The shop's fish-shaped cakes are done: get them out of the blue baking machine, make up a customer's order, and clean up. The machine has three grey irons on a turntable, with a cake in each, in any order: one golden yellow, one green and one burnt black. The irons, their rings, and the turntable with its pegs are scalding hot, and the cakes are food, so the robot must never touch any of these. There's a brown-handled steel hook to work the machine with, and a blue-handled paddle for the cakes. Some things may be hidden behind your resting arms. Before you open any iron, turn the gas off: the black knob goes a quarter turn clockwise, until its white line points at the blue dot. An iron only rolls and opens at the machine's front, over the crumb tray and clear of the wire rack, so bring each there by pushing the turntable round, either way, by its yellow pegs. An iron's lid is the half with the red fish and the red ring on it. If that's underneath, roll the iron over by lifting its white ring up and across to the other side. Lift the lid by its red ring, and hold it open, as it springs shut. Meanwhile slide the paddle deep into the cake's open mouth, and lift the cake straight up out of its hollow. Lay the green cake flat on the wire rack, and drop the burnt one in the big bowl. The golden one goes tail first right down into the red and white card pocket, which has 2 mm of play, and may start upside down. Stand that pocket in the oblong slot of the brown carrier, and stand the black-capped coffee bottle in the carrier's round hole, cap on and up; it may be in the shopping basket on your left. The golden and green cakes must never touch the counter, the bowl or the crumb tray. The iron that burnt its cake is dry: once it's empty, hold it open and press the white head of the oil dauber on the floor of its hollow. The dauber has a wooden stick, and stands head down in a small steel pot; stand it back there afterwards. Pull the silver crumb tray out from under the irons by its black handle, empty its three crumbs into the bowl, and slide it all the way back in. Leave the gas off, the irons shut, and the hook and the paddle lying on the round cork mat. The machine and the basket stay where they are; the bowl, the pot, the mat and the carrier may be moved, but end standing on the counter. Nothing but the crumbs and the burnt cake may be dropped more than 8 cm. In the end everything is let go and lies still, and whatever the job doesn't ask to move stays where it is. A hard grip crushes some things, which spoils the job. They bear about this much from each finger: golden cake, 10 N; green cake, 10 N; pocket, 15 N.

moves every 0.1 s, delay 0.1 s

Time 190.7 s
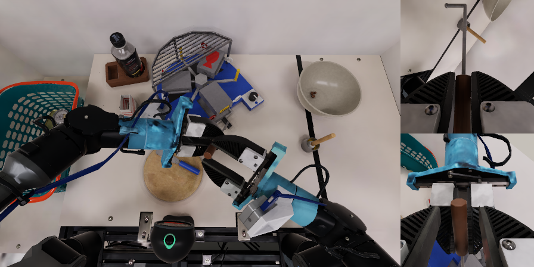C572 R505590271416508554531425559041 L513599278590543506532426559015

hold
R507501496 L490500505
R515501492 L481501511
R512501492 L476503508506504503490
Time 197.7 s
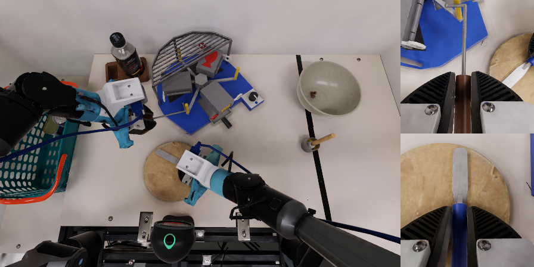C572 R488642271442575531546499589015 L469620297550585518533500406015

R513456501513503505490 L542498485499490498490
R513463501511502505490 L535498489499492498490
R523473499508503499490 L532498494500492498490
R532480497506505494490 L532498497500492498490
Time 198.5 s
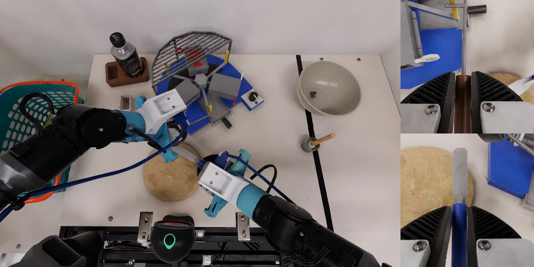C572 R504626269449571548552481584015 L490620291546584527551499414015

R529488496501505497490 L527497509501493498490
R523491498498505499490 L530497513501491498490
R521491500495506502490 L537496518502489499490
R515492500495505502490 L532496517502491498490
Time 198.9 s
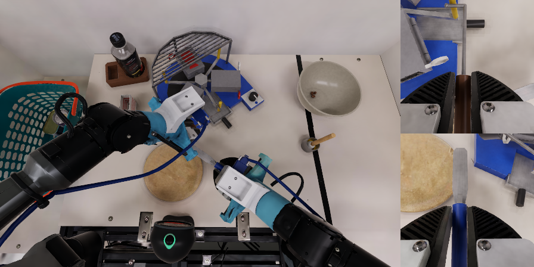C572 R515624267455574550555480581016 L498620292544585530559498419015

R514491499494505505490 L533495522502490498490
R517487501494506508490 L535495527502488498490
R512486502496504507490 L529494523502490497490
R517490506497506506490 L523494523502491498490
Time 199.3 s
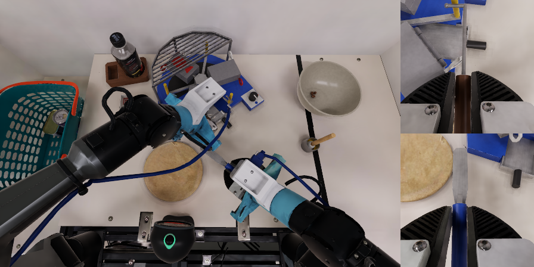C572 R521624267455577546562489578016 L508621297539585535568498427015

R527493513497510504490 L520495523502491498490
R536494517497512504490 L521494527502490498490
R526494512498509504490 L517495522503492498490
R522494512500508504490 L512495519503494499490
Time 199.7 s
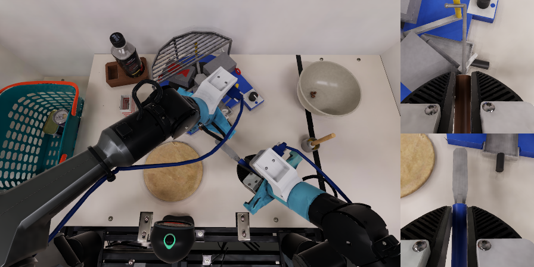C572 R531624270458578546571496570016 L514620304536585539575498434015

R521495512501508503490 L509495517502495499490
R523496513501509502490 L508495516502496499490
R519498510500508502490 L507496515502496499490
R515499508500506502490 L506496514502497499490
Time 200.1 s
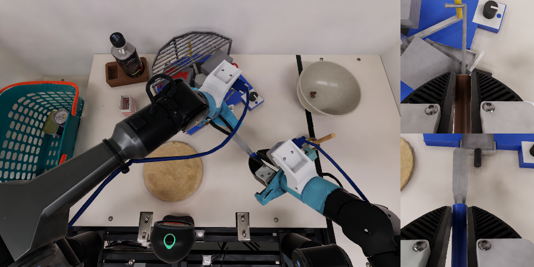C572 R539623274461577551578498562016 L516620307534585541579498439015

R512500506499505502490 L506496512502497499490
R509499505500503502490 L505496511503498499490
R504499502 L506496512503498499490
R501498501 L506496514502497499490
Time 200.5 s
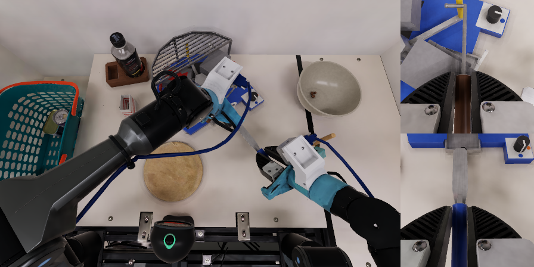C572 R543623276463576554582499558016 L516620309532585542581498441015

R499498500 L506495515502497499490
R498499500 L507495515502497499490
R498499500 L506496513503497499490
R498498500 L505496511503498498490
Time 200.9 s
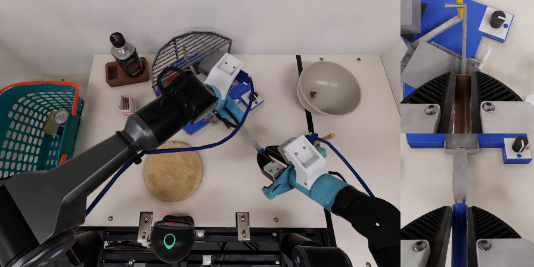C572 R544623276463576554582499558016 L517620311531585542583498444015

R499498500 L504496509503499498490
L505496508503500498490
L505496508503500499490
L505496507503500499490
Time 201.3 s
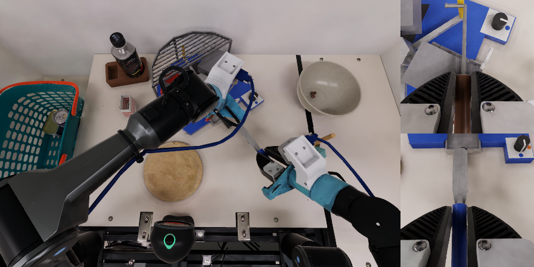C572 R543623276462576553582500558016 L517620312530585543583498445015

L504496506
L504496504
L504496503
L503496503
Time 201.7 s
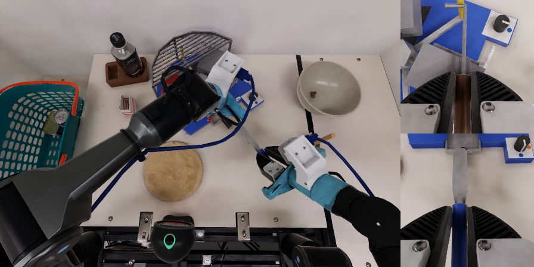C572 R543623276462576553582500558016 L517621313529585544584499445015

L503496502
L502496502
L502497501
L502497501
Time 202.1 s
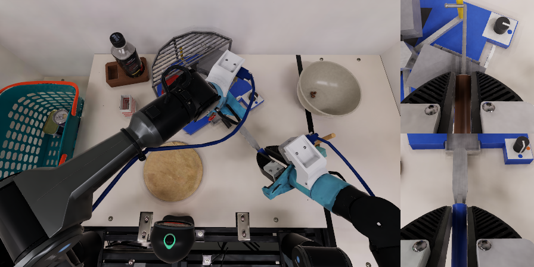C572 R543623276462576553582500558016 L518620314530585544584499445015

L501498500
hold
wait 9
L506500489
L512500478
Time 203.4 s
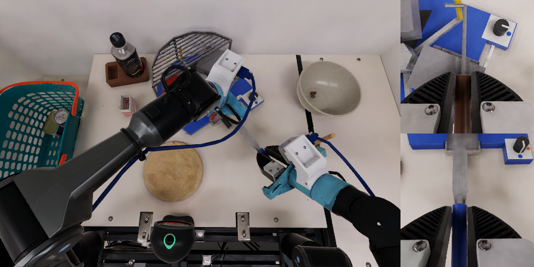C572 R543623276462576553582500558016 L518620314530584545584499445015

L516500467499506500490
L517501460497511502490
L506504462495517505490
L495508465493520508490
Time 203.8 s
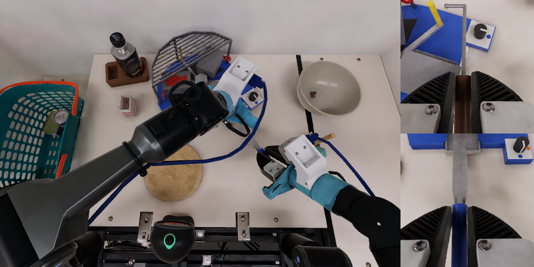C572 R543623276462576553582500558016 L525616308536581546579499439015

L486512465493521509490
L481514466492520509490
L481516471492515508490
L481519478492509507490
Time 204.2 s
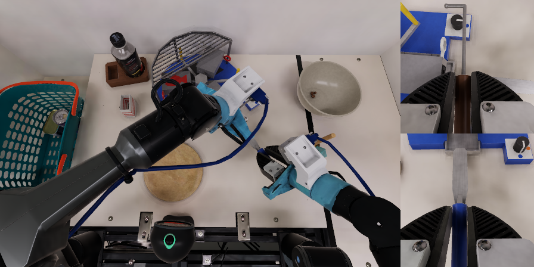C572 R543623276462576553582500558016 L524615300543583536563501422015

L481521482492504506490
L481522485493501506490
L483521487493500505490
L485518488494500504490
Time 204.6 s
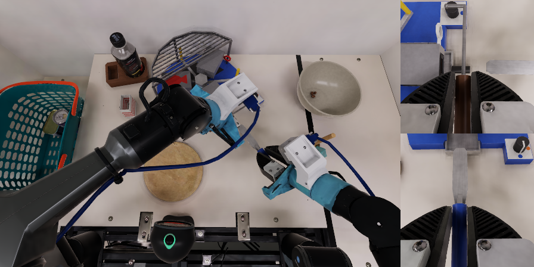C572 R543623276462576553582500558016 L520617298542585532559502419015

L485517489494501503490
L486517489494501503490
L487517488494501504490
L489515488494500504490
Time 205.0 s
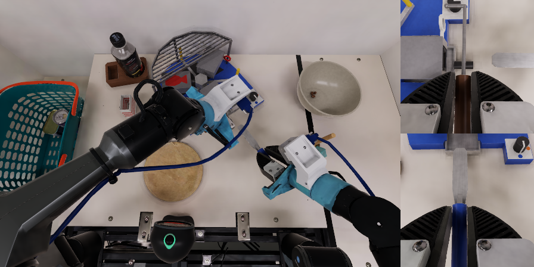C572 R543623276462576553582500558016 L518619298543585532558502419015

L491513487494500504490
L492512488494500503490
L492511488494500503490
L492512488494500503490
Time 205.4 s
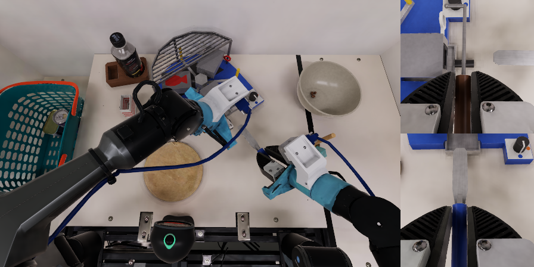C572 R543623276462576553582500558016 L517620298543584532558502419015

L492512487494500504490
L493511489494500504490
L495507492496500503490
L497505495497500502490
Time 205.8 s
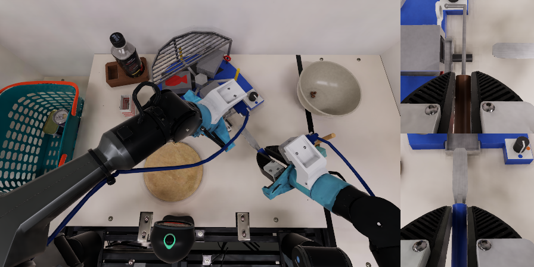C572 R543623276462576553582500558016 L516622296541586530558500419015

L498503497
L499502499
hold
hold
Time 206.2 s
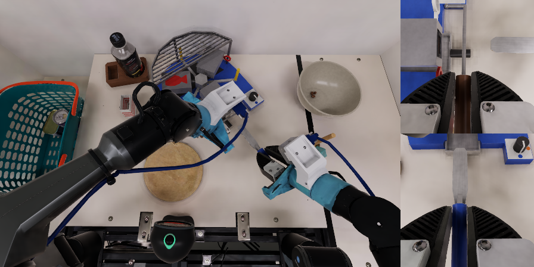C572 R543623276462576553582500558016 L515622295540587528558499419015

hold
L496501507
L491501513
L488500519501499499490
L488500521
